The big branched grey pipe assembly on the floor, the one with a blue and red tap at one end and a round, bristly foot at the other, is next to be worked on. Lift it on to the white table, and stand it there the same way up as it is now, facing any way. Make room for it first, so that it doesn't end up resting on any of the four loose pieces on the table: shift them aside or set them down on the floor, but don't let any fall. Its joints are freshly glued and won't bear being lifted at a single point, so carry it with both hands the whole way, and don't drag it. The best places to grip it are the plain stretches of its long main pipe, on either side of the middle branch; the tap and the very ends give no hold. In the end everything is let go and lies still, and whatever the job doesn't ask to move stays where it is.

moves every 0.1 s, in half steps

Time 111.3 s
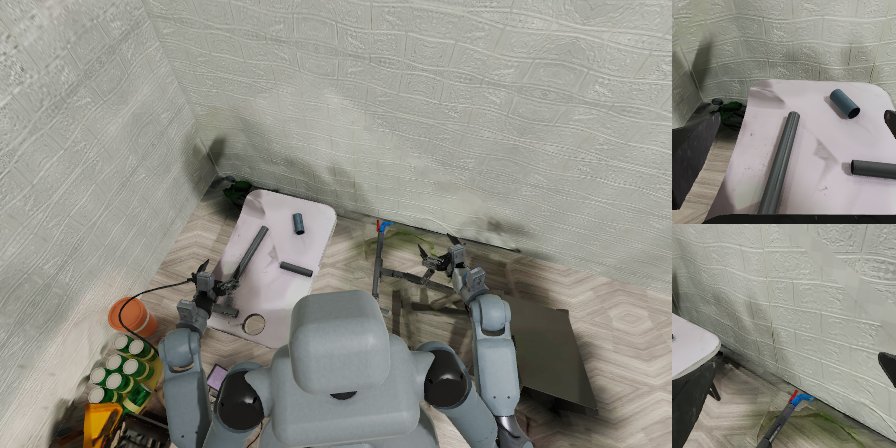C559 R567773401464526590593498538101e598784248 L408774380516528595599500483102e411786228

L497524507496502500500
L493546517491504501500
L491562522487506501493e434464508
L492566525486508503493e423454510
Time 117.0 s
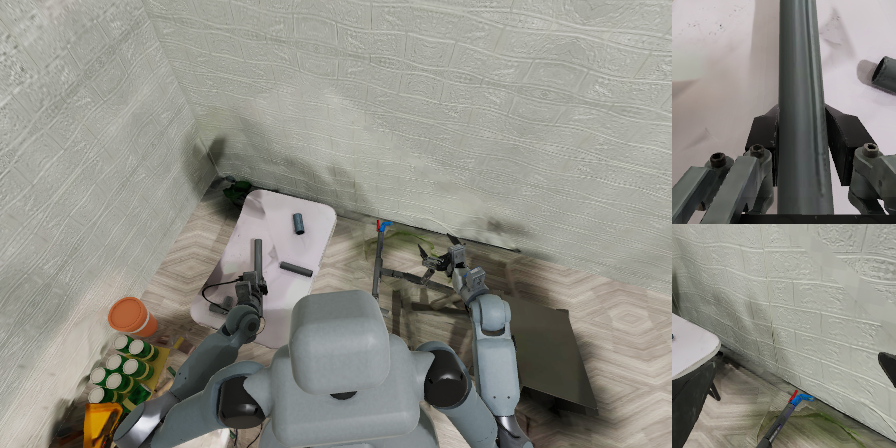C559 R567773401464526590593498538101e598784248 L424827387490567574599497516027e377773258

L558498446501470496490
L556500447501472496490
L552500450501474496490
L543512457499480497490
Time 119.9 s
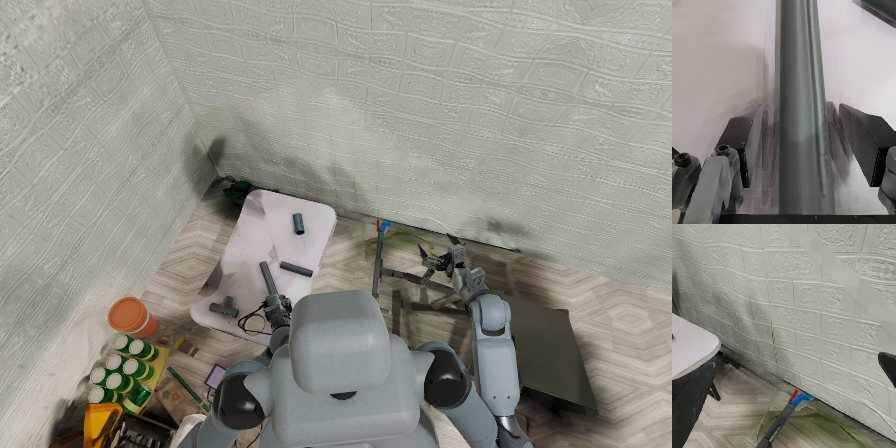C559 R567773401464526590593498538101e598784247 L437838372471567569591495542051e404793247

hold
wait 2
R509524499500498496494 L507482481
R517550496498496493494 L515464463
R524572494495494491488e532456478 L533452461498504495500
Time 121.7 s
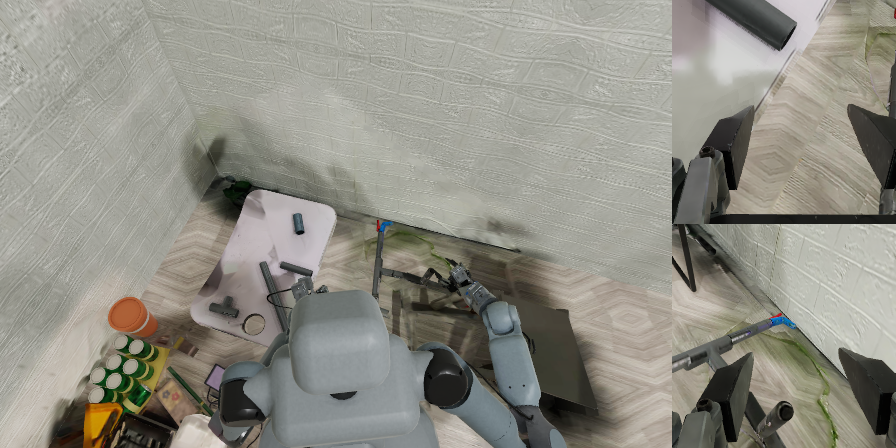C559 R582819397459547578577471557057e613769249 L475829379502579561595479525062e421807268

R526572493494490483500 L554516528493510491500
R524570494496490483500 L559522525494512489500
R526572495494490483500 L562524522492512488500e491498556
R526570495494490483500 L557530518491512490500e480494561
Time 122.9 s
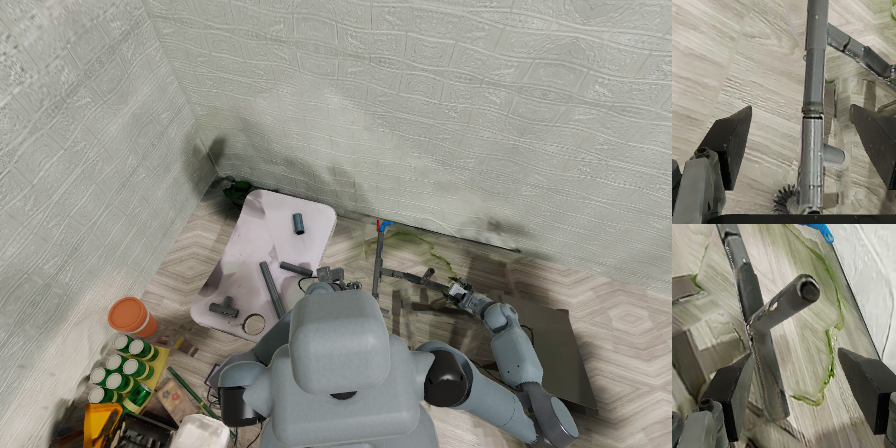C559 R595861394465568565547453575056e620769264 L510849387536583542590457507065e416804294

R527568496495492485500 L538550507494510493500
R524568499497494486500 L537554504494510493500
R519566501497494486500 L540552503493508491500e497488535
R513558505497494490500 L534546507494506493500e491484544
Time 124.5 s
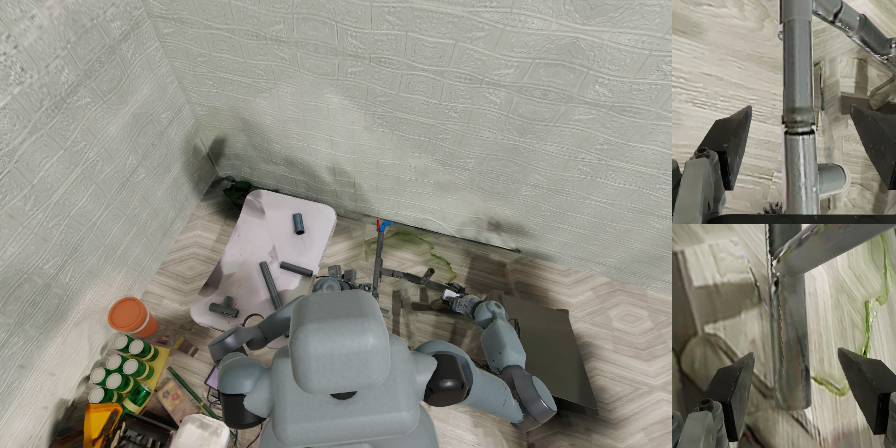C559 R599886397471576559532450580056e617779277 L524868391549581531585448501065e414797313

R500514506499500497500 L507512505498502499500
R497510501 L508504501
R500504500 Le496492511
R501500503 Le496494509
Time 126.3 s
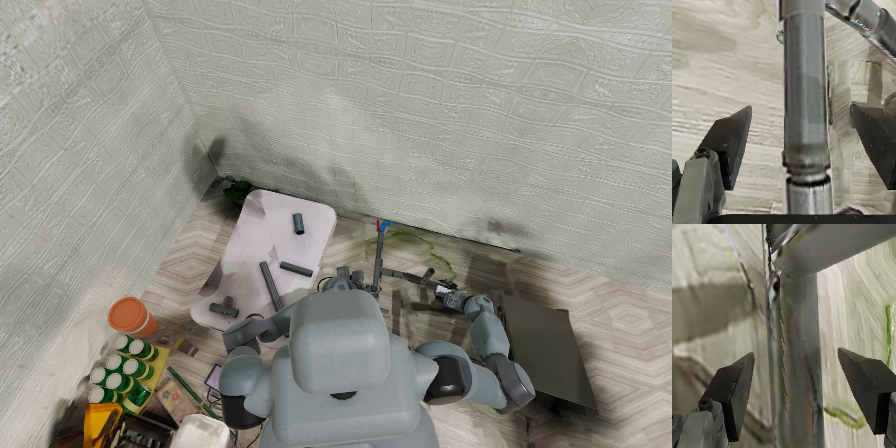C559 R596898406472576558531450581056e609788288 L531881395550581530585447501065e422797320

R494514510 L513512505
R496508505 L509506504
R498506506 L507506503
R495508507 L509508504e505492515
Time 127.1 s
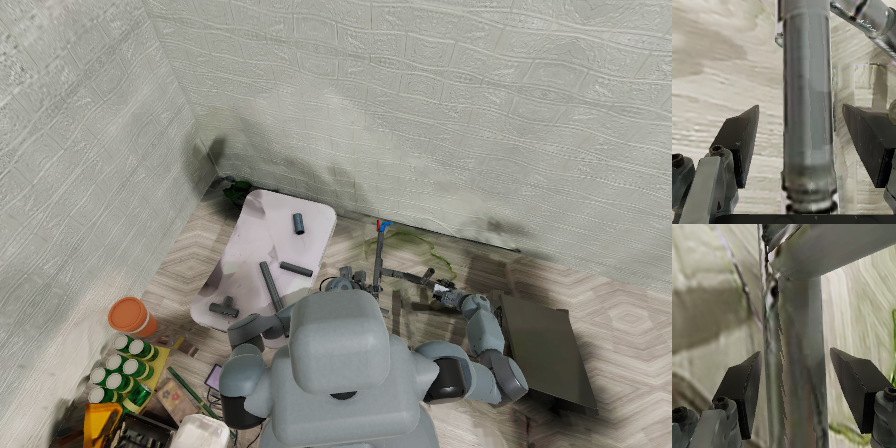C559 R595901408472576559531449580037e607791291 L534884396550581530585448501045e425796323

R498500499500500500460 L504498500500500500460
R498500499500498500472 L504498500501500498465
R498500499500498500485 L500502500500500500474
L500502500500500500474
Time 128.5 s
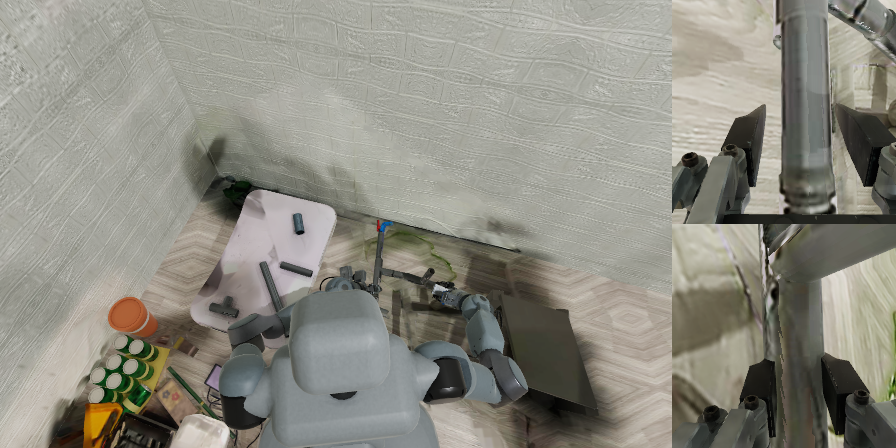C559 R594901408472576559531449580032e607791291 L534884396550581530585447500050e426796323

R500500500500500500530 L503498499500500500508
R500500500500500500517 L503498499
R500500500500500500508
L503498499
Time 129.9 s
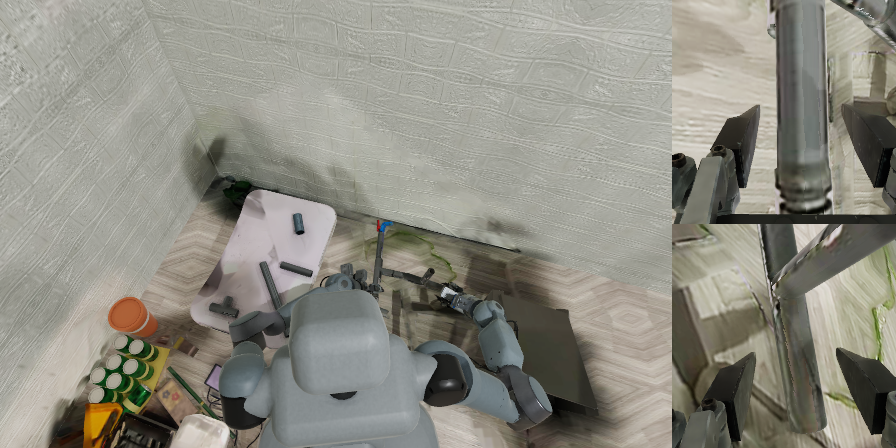C559 R594884397465573559544458579055e615781276 L535884395552582523584446500054e427795326

R462440483496512520500 L497498507492504499500e499476534
R461440485496512522500 L493500508493506502500
R456438485495514524500 L497502501489508500500
R465450490494512519500 L499502504490506498500
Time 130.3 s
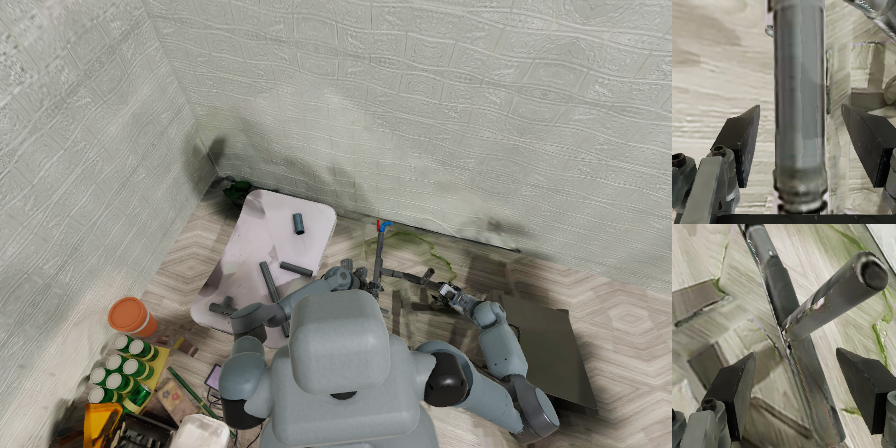C559 R586872394460570559557469576055e615778269 L535884395553583515584446500054e428791331

R458452492494514521500 L496502509492506499500e506472535
R455446495490520524500 L496502505489506500500e507466542
R462458498493514517500 L493502508493506502500
R459458505495514517500 L493502506494506500500
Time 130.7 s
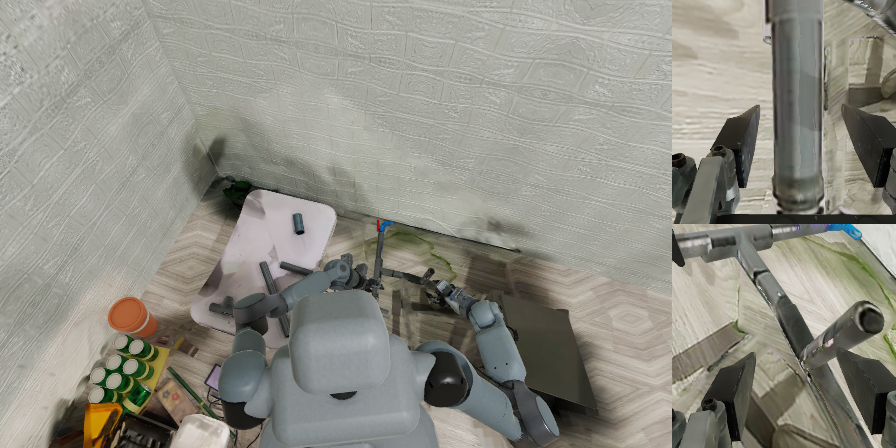C559 R579863394457568560569481570055e614779265 L535884396555583508584445500054e429786337

R451454509490520524500 L496502500489506500500
R461466506493512517500 L496500505494504500500e510472530
R463470518494512515505 L497498507496502500500e506468533
R457472528488520519505 L490504504495504502500
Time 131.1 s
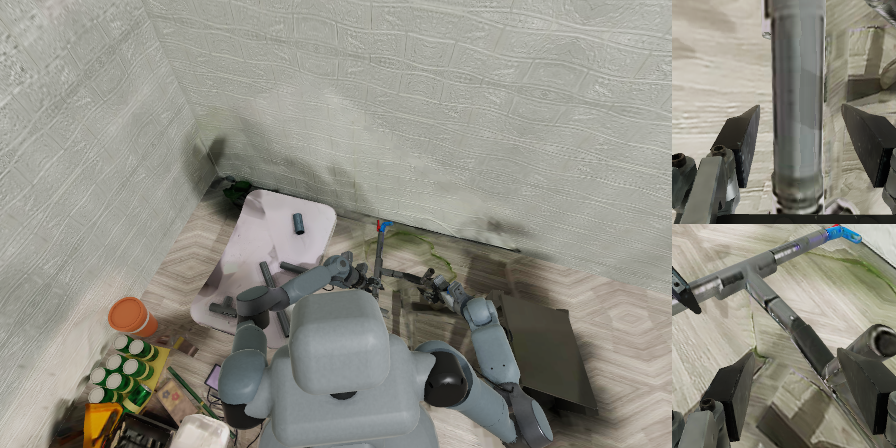C559 R572858396456566560578496562057e610782264 L535884396555583501583445501054e431783341

R443470546488524525500 L494504504496504500500
R444478553488524525500 L498502506
R452494556486526525500 L497500503e502480518
R458502558484526524500 Le500476522
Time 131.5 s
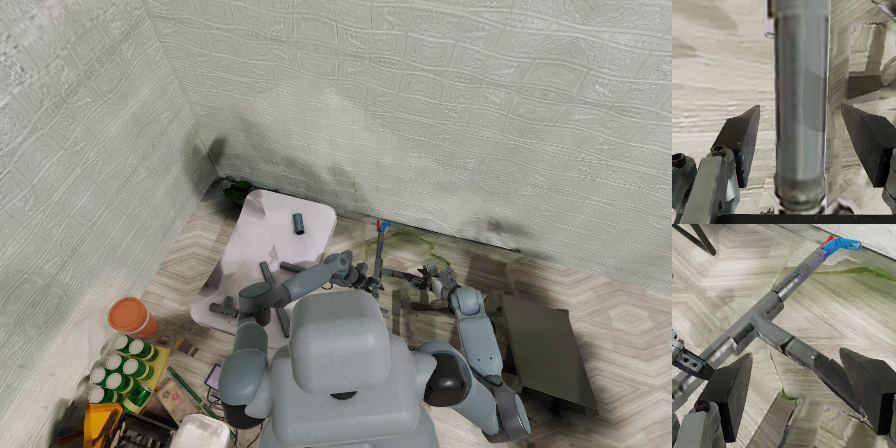C559 R562855407455565561587516547059e602792270 L535884396556583499583444501054e432781343

R464512559483526521500e463540554 L494500504
R468518558483526521500e467534556
R470530553481526520500
R467538550480526522500 Le502480516
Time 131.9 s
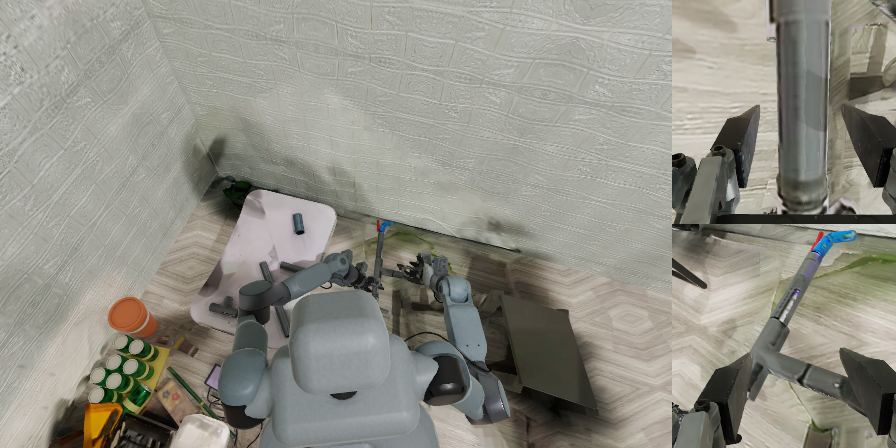C559 R556858419457566562590535526059e595798281 L535884396556583499583444501054e432779345

R469542546479526520500e510498562 Le503476519
R475550542478524517500e508498561 L496500505
R476550540481522516500 L499500502
R474550539480524518500
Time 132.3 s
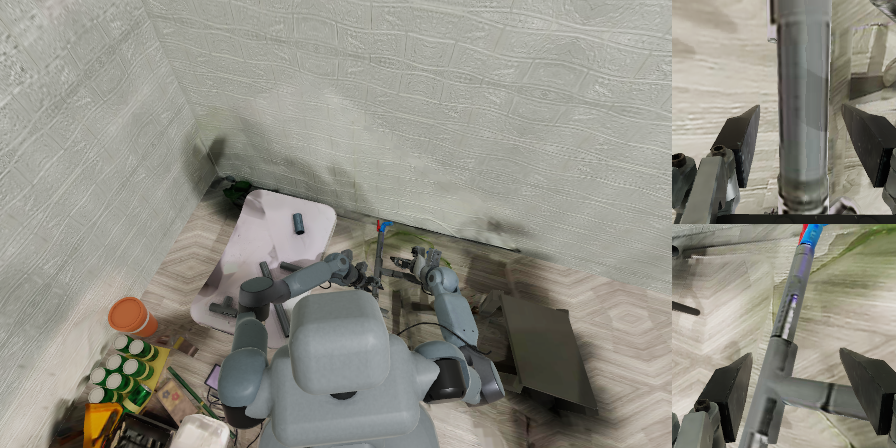C559 R551867428458568560587549504059e593800292 L535884396555583499583445500054e432777347

R472546532481522516500e475510548
R479540526485516511500 Le503484514
R490524515491508505500 Le503482514
R489522513493508508500
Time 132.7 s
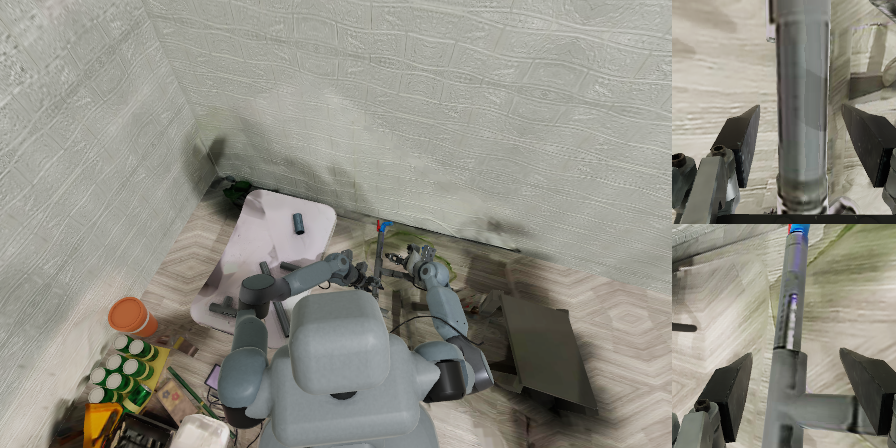C559 R547874433459570558583555492059e589801300 L535884396555583500583445500054e433775348

R490522513493510508500e509492527
R490518509493508506500e523484524
R498516506494504500500
R494516509495504502500
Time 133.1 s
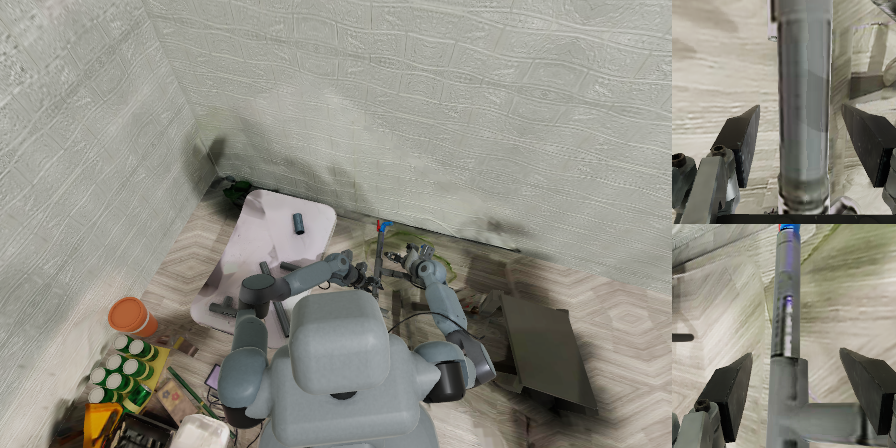C559 R546877435460572557581557485059e591800304 L535884396555583499583445501054e433775348

R488514508496504505500 Le504486510
R492510503497504503500e523484518 Le504486510
R494508504497504503500e531478521
R499512504496502500500
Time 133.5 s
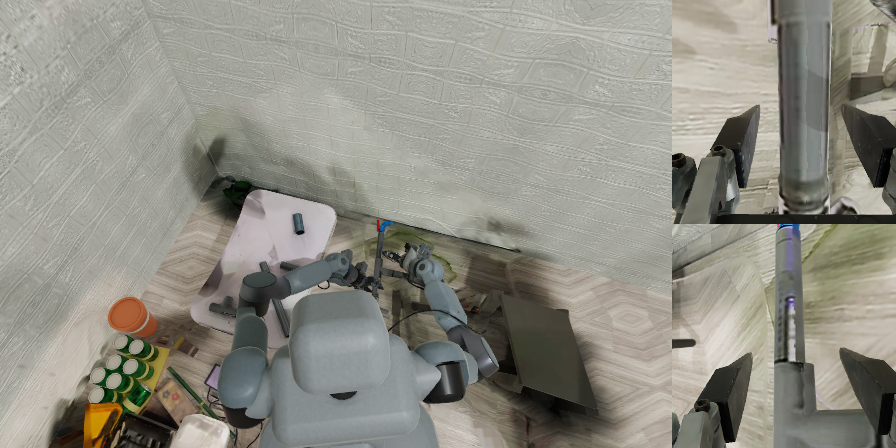C559 R545879437460572557579559482059e593798307 L534884396555583500583445500054e433773349

R493514506495504502500
R491512505497504503500
R495506502e514488514
Re519486512
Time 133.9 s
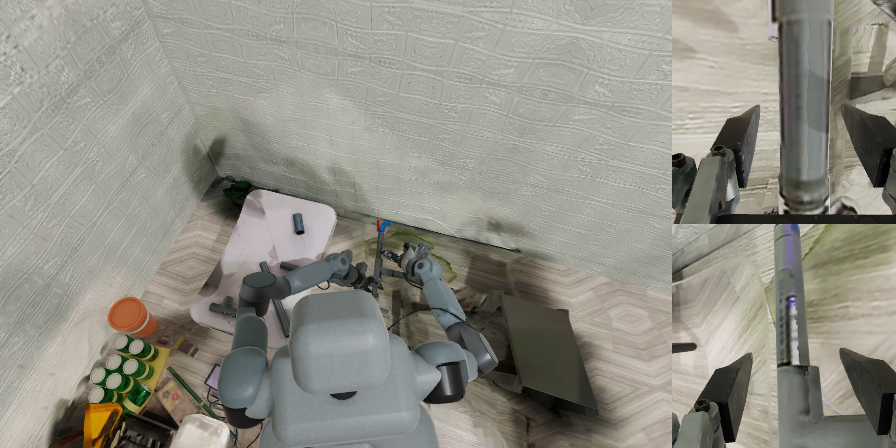C559 R544880438459572557577560479059e593797310 L534884396555583499583445501054e433773349

R503502499
hold
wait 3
R491516512
R480530524
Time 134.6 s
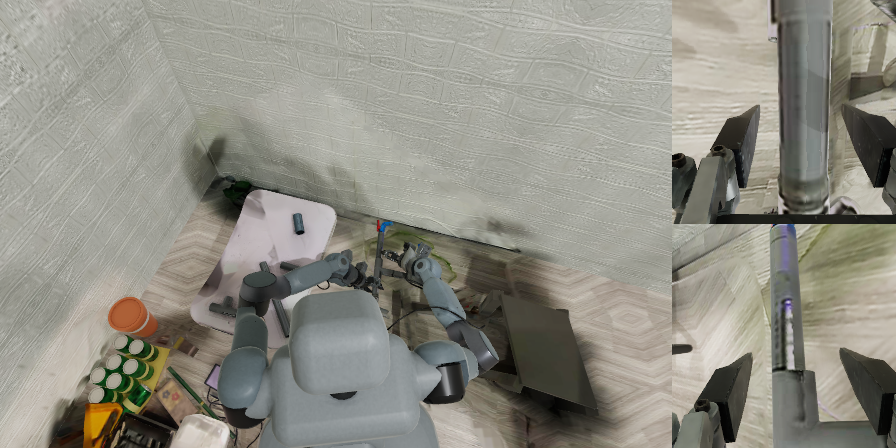C559 R543882439460572556577560479059e593797312 L535884396555583500583445501054e433773349

R474534528
R479534526e484492545
R494522515e500488532
R496520511
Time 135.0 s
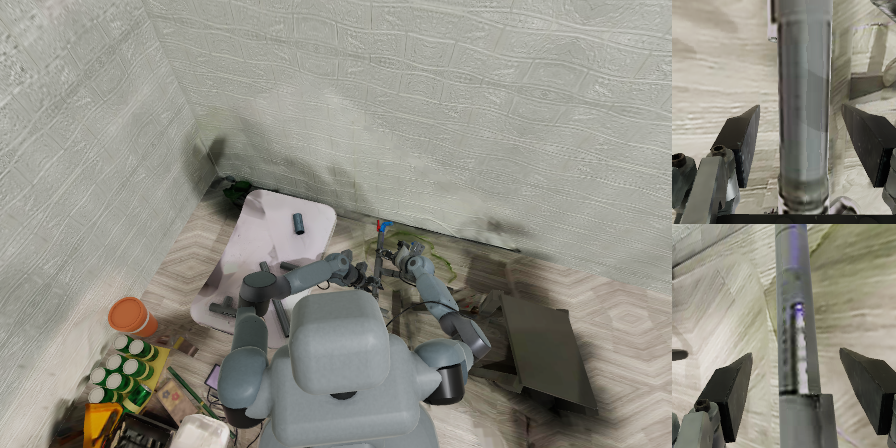C559 R539888443459572556577560479059e589796319 L535884396555583500583445501054e433773350

R495520513
R491514512 Le503490508
R492512510 Le503490508
R496512511e497490523
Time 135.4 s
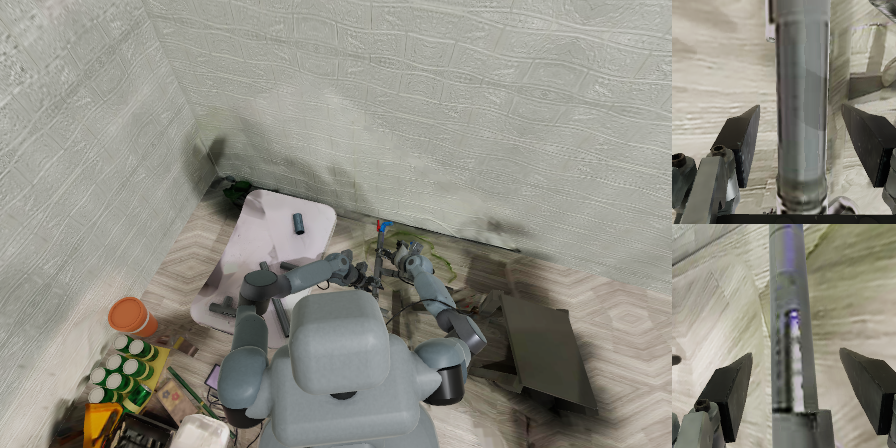C559 R538891445460572556577560478059e587796322 L535884396555583500583445500054e433772350

R492512510e497490525
R496508505
R500508506
R494508509
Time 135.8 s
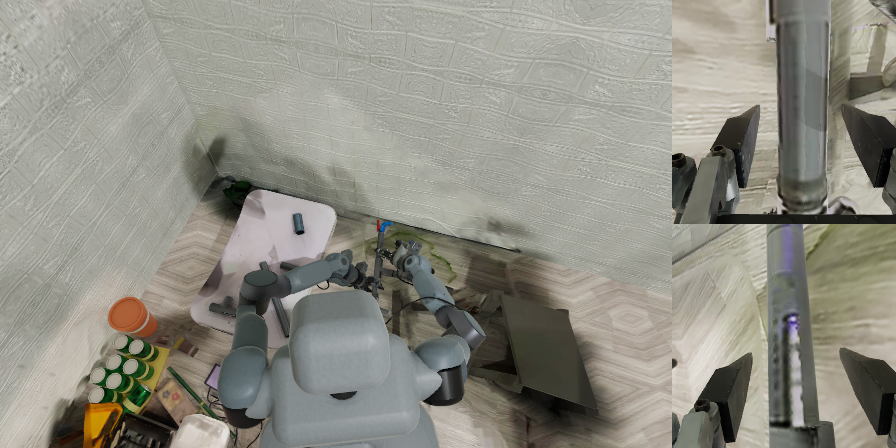C559 R537892447460572556577560479059e586795325 L535884396555583499583445500054e433772350

R492510510
R494508509
R497504503500500500460 L500500500500500500460
R497500501500500500460e505494509 L500500500500500500460
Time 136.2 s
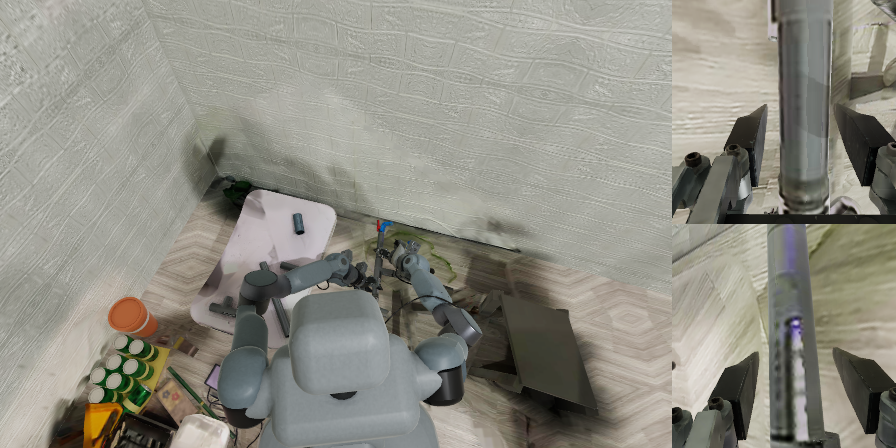C559 R536894448459572556577560478041e584795327 L535884396556583499583444501036e434772350

R497500501500500500460e506494507 L500500500500500500460
R502500501501498498469 L497500501499500502474
R506502500501500498473 L498500499499500502474
R506502500501500498473 L497500501500500500474
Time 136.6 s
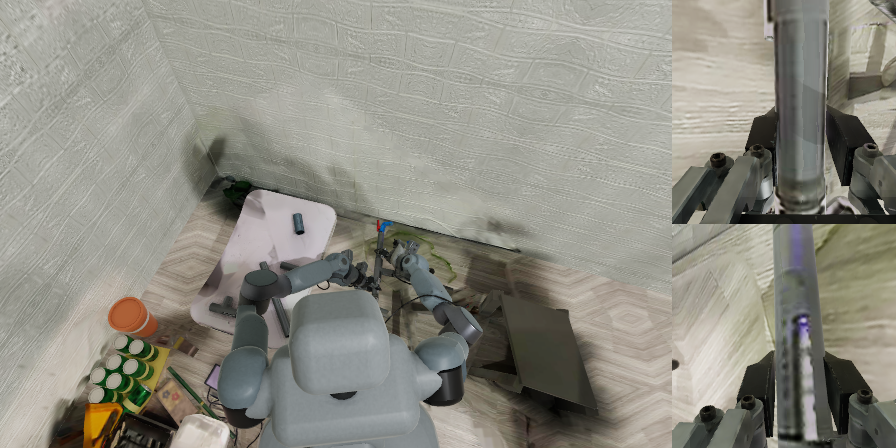C559 R535893448459572556577560479028e585794327 L535884396555583499583445501027e433772350

R504500501501500498473
R504500501
R504502500
R504500500
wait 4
R502486501 L500486500
R502470501 L500470500
R500448500499498497490 L502448501499498497490
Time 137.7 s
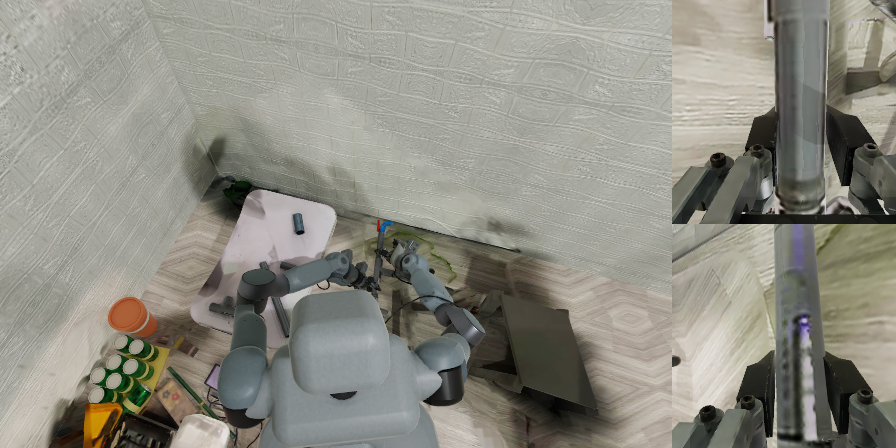C559 R535891447460573555578559479028e587794326 L535881395555583499583445501027e431771351

R501432503 L504432501
R485442488502488501490 L510446485501486496490
R475462471502476501490 L519466469501476496490
R469486453498470499490e539472505 L523484453499472497490
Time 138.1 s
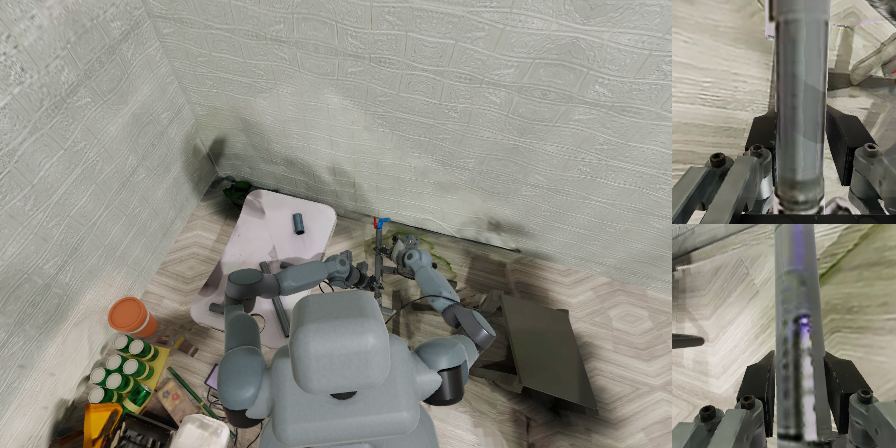C559 R532882443455573551580558488028e593791324 L537872392557582506581443510028e423770349

R466496450498470499490e537470510 L522494451498472499490e472542461
R466496450500470500490 L522494455501470498490e478548457
R466498450500470500490 L523494458499468497490
R467498448500470500490 L523494459499470497490
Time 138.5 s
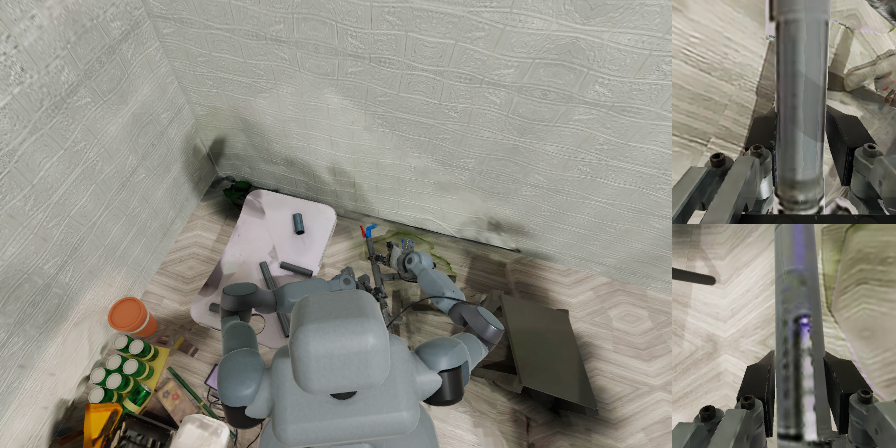C559 R525882432446574540582558505028e599787325 L541872383554582517577443527028e420777342

R469496449500470500490e525470518 L524494462501470498490
R467496446500470500490e525466523 L521494463501470498490
R470496445501470498490 L521494463499470497490e510546459
R471496443500470500490 L522494466499470497490e515548456
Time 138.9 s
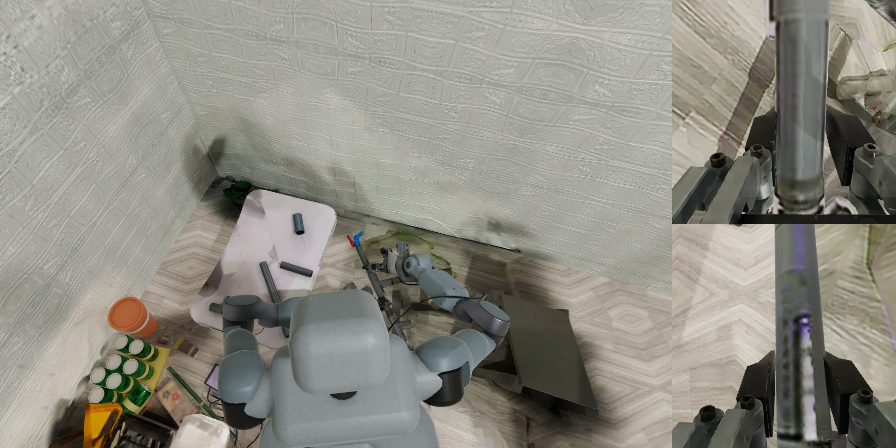C559 R519881421439574529579557523028e603782328 L544872376550582529570442542028e421785336

R470498441498470499490 L523494464499470497490
R472498440498470499490e513472522 L522496466500470500490
R472496440499470502490e511470526 L521496469500470500490
R475496438499470502490 L520496471501470498490e534548447
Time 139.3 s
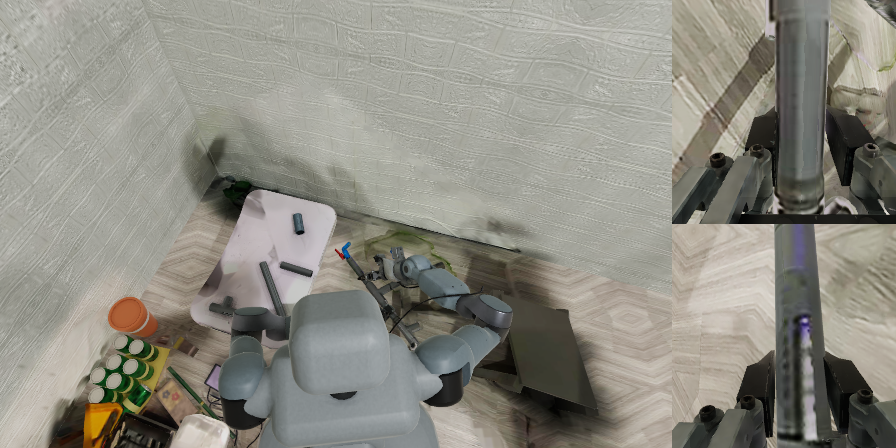C559 R513881409434573515572557539028e605778331 L547872370542582539560442556028e426792329

R474500436497470501490 L516498470498470499490e535552434
R482514448498478499490 L514510475496476499490
R488526465498484499490 L511522483499482497490
R491516486499492502490e490488524 L504516495500490500490e517530451
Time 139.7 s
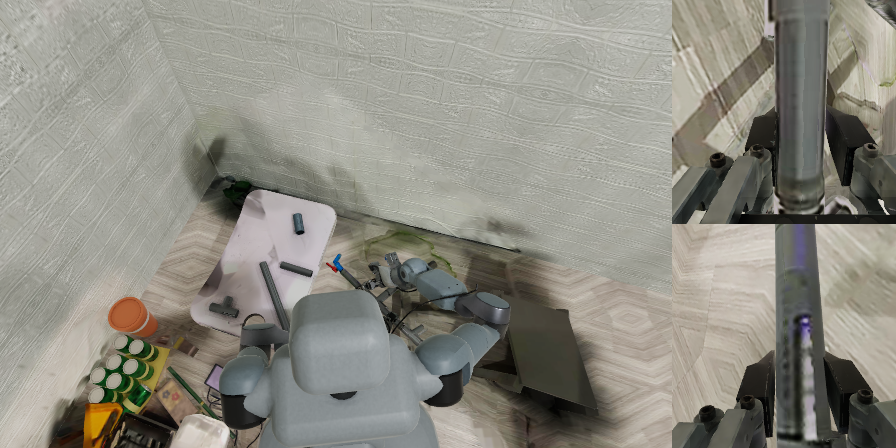C559 R510884399432573505566557549028e604777333 L549875365537582544551443564028e432800319

R495518496e490490526 L502518501e515528446
R502524501 L505520504
R499520502 L503518503
R497518501 L501516503e510516465
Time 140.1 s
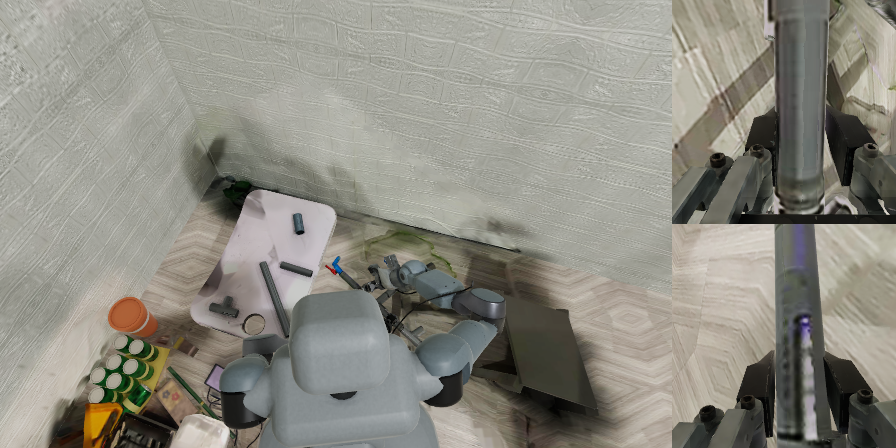C559 R510888398432573504565558549028e602776336 L549879365536582544551443564028e434804312

R499516502 L503514503e512518459
R498518499e487498516 L502514501
R498510499e491492518 L502508501
R499508504 L502506505
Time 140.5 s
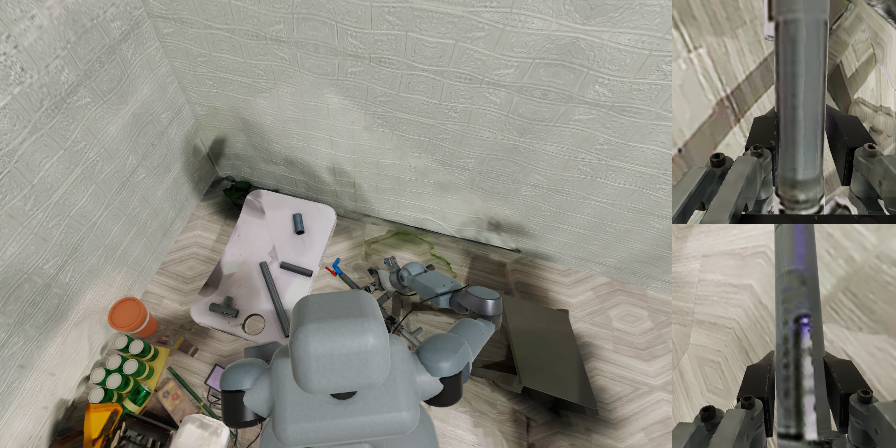C559 R510891398432573504565558549028e600776338 L549882365536582544551443564028e435806307

R498510506 L502508505e511510472
R497514503 L501510503e511512466
R498512499 L501508503
R499506502 L502504501
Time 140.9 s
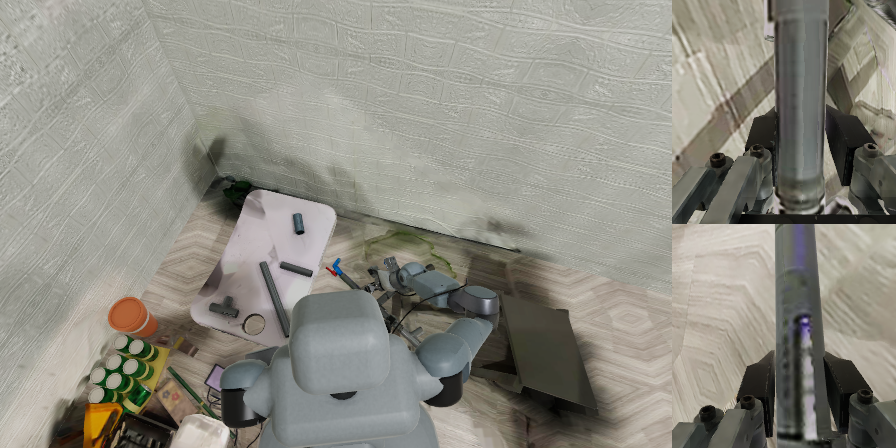C559 R510893399432573504565558549028e599777339 L549884365536582544551443564028e436807303

hold
R496500499
R496500499
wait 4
R498500499498500499534 L500500500500500500528
R498500499498500499534 L500500500500500500528
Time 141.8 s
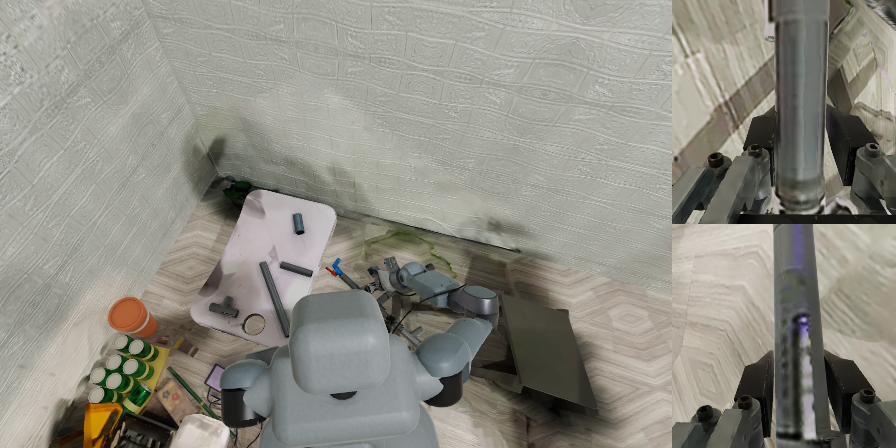C559 R510894399432574504566558548039e599777339 L549884366536582545550443565038e437807303

R498500499500500500530 L502500501500500500524
R494496500499500502513 L502500501500500500508
R494498500
R496498499
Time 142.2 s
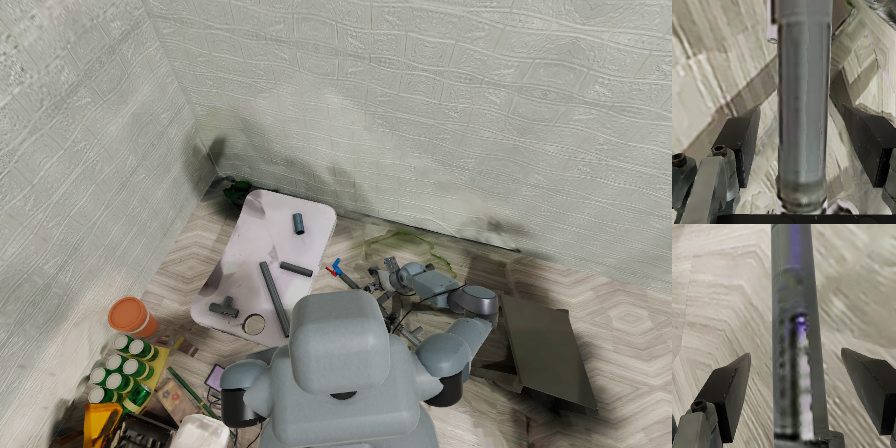C559 R510894399432574504566558548061e598777339 L549884366536582545550443565054e437807303

hold
hold
R509490499 L489474489500502500500
R517480500 L476448480499506502500
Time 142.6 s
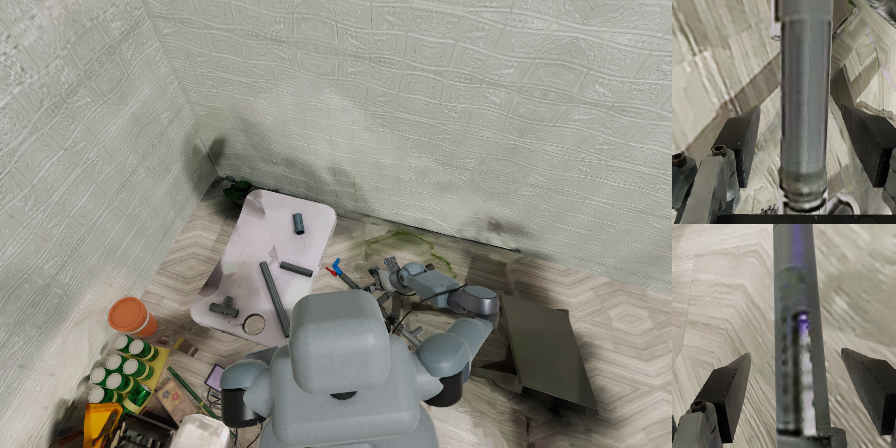C559 R511893398432573504566558548061e599777339 L547882364535583543551444565054e435807303

R514484501 L482454486
R513482501503498499500 L480452501502506501500e474498490
R514476497 L468448505499510504500e469496492
R522472498 L458436509499510504500
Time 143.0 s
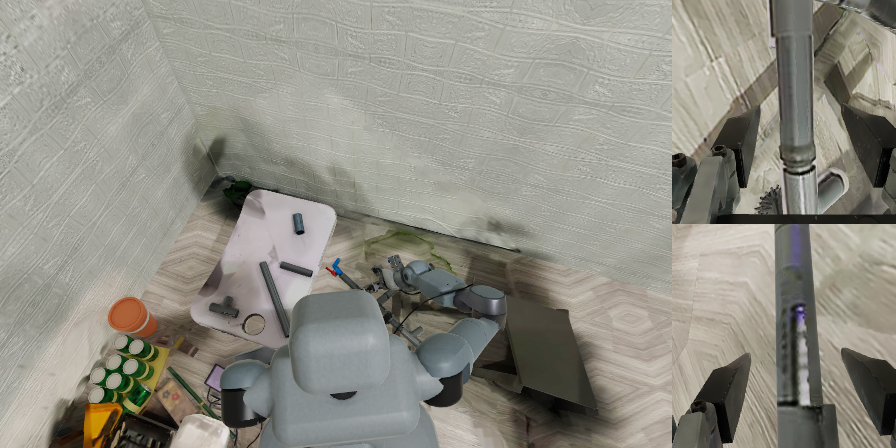C559 R514889398433574504566557549061e603773338 L542873363536584540556446563054e428806303

R515484500e517476507 L475454514501506503500
R512484498504498495500e519472507 L474454511501508503500
R518482492508496490500 L461450506498512506500
R517476490507496492500 L456442513500510506500e462484515
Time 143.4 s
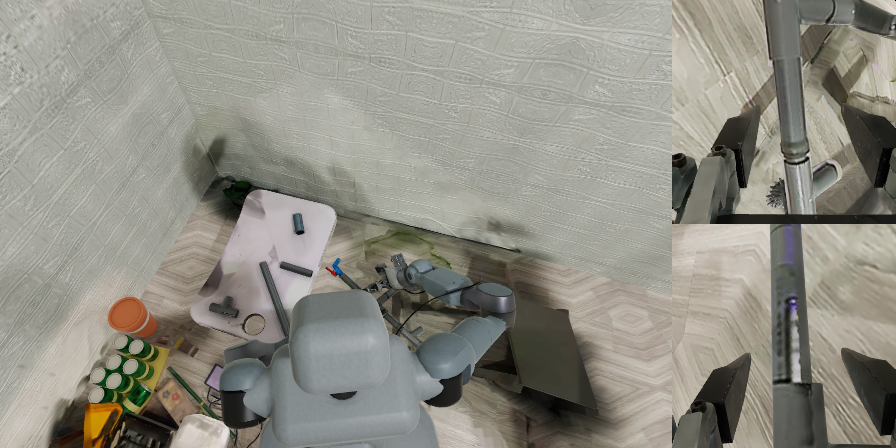C559 R518886398436576506568553551061e608768338 L535863364535586537562449560054e421803307

R514478482505496493500 L457442515502510507500e465484512
R513480477507496492500 L454444508500512506500
R511486478505498493500 L459454512500508504500
R510486476506496491500e522472494 L457454511500508504500
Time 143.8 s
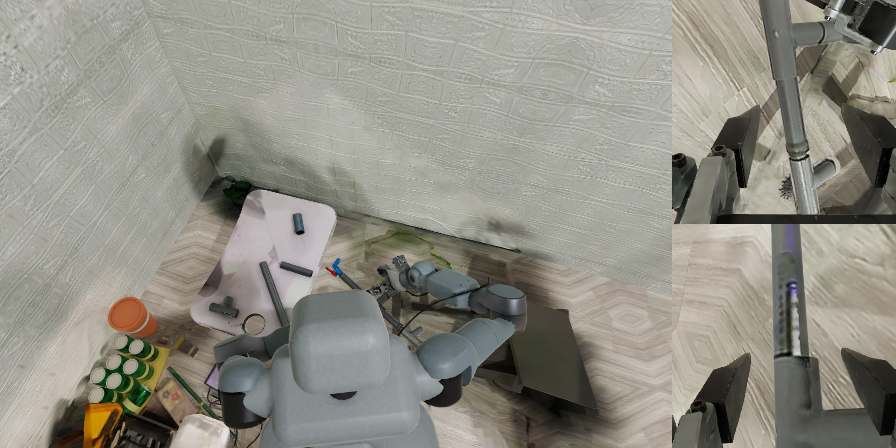C559 R522882395440580508570547554061e613764335 L526854366534588534568453556054e415799310

R514486471508496490500e524468492 L451454504499512508500
R511488478507496494500 L461464511502508507500
R510486476505496493500 L465464512500506504505
R514484475508496490500 L452462502499508508505
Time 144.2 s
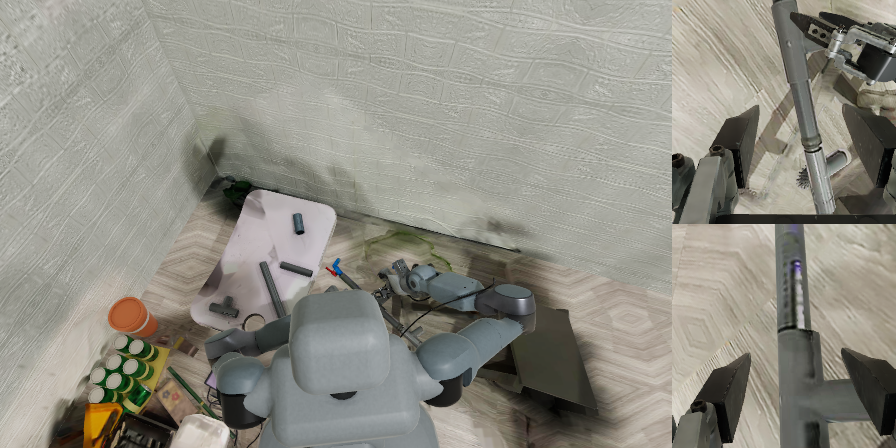C559 R525880390445583511571540558061e617759333 L518847366531590530574457552056e409795313

R521480469511496487500 L437454512500508511500e453458531
R518482464510496487500 L441454509500510511500e452452535
R513482462509494488500 L437458512502510512500
R515486461509494488500 L438462505500508511500
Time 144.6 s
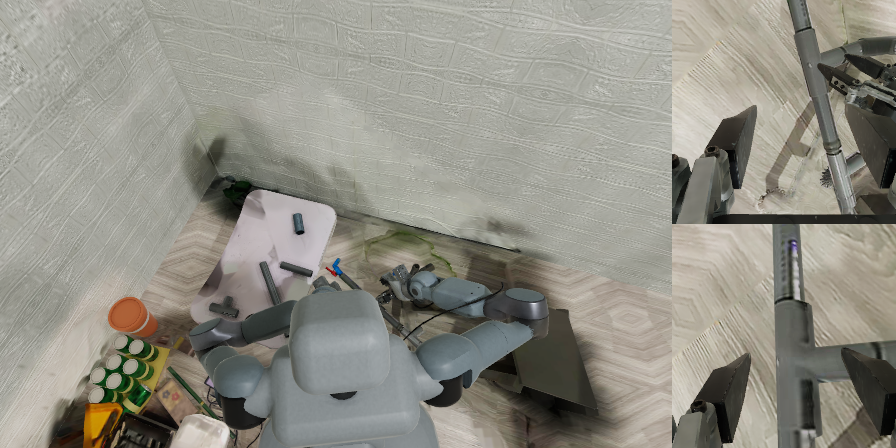C559 R530877385453587516573528562061e622755329 L506840367526593527580464548058e400786319

R520488461510496487500 L436462505500508511500
R518486460510496487500 L434462508500506511500e450438528
R514486458509494488500e516476487 L434464508499506513500e449430531
R515486461509494488500e515476489 L431466511501506513500
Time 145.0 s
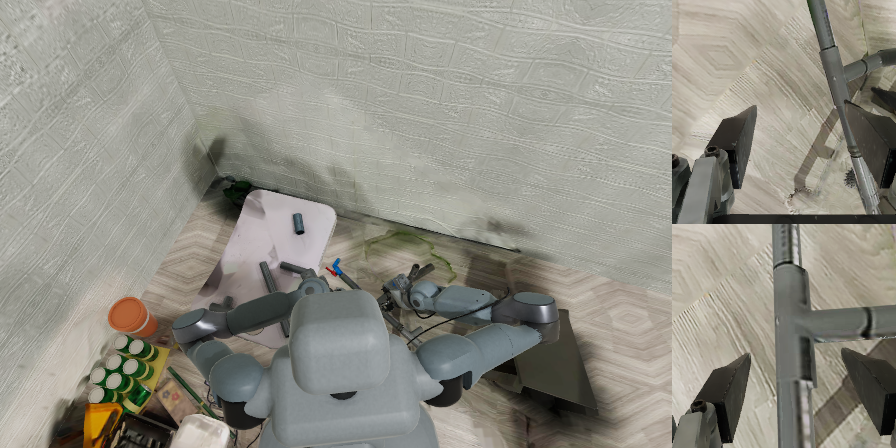C559 R534875378461590521574516566061e626750325 L493833368519595525585471545058e391776322

R518486464509496488500 L432472503501506513500
R518484466509496488500 L430474502501504513500e457440506
R516488465508496490500 L432472503499504513500e456432508
R515490463506496490500 L429474506501504513500
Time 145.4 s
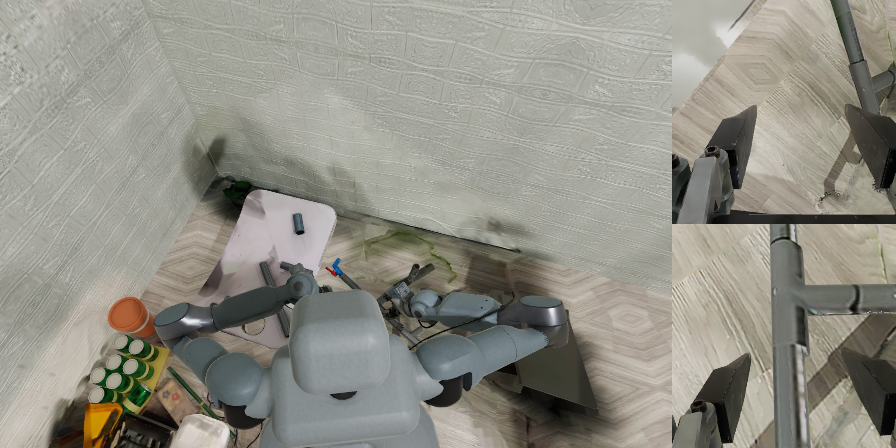C559 R539872373469591526573505568061e628747322 L479828368511596524588479543058e383765323

R516492465506498490500 L428478504501504513500
R513492467506498491500 L429480500501502513500e462442492
R513494468505498493500 L428478502501500513500e462436492
R513494473504498495500 L426480501501502513500
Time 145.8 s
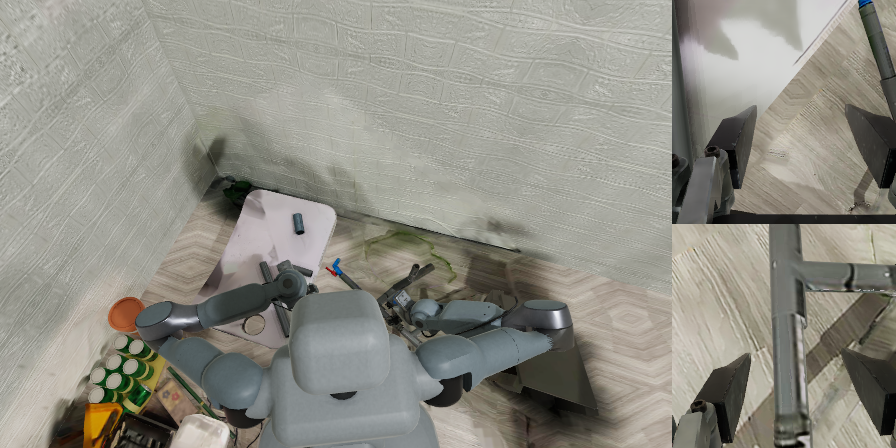C559 R542871368474592530572498569061e630745319 L465824368503597524590487541058e376755320

R510494476504498495500 L429484500499502513500
R511496478504498495500 L429486500499500513500
R508496480501498496500 L437488501500500511500e472446483
R510496480501500496500 L446488500501500509500e475444486
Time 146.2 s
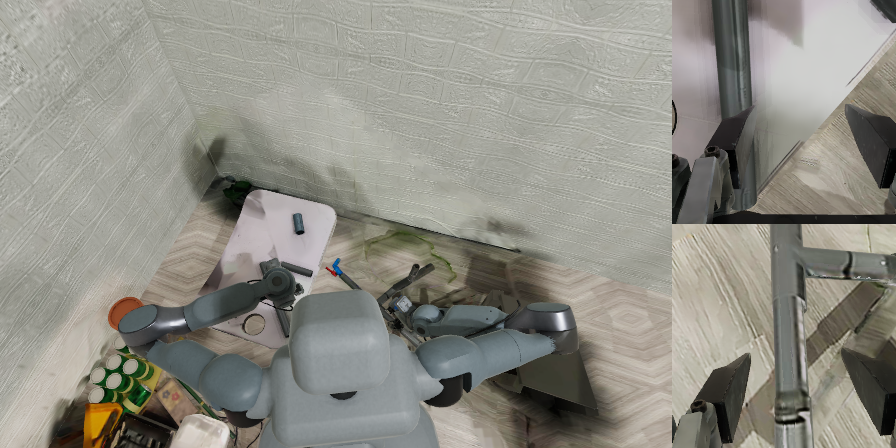C559 R544870365477592532572494569061e631744317 L452821368495597523591495541058e371748316

R504498489 L465492501502500507500
R504498484501498498500 L473496498
R505498487503498497500 L471498497500500504500
R505498487 L475498499e491464496
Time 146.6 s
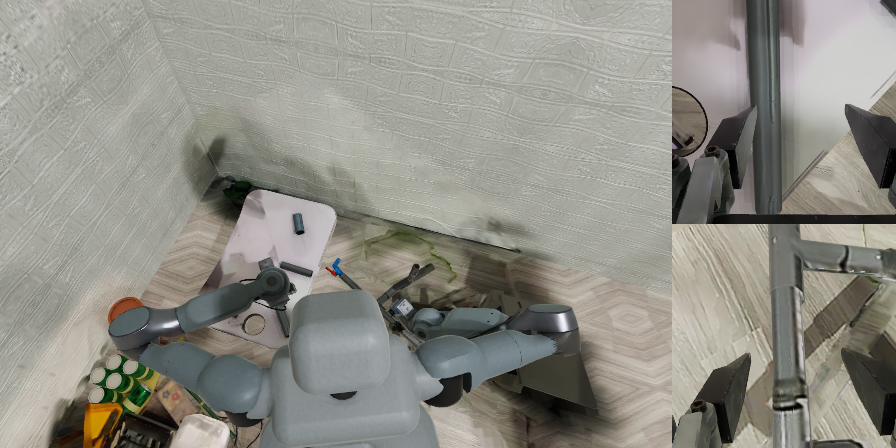C559 R546869362478592533571491570061e631743316 L447821368492597523591498541058e368743313

R503500486 L481498499e493460502
R506498490501500498500e500492504 L478496500500500504500
R504498489e500492506 L479498498
R500496496 L490498498
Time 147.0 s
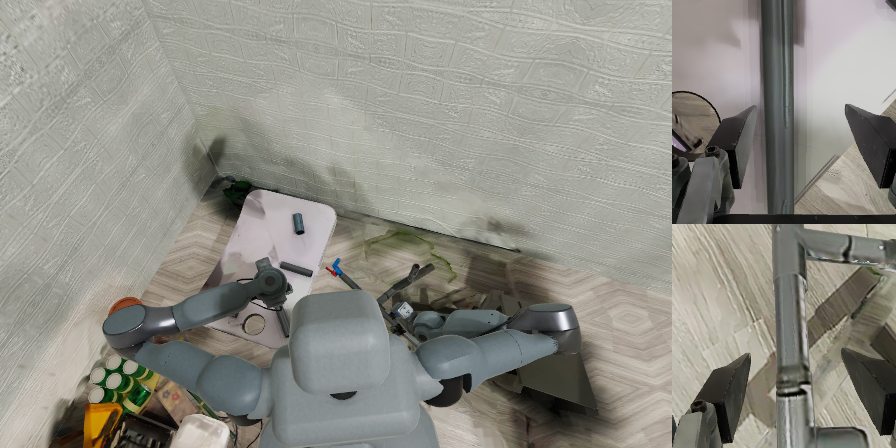C559 R547869360479592533571491570061e631742316 L443820368490597523591499541058e367738313

R501496496503500499500 L488498497e496476499
R505498493 L486498499501500503500e496472500
R504498491 L480498501
R504500491501500498500 L486500499
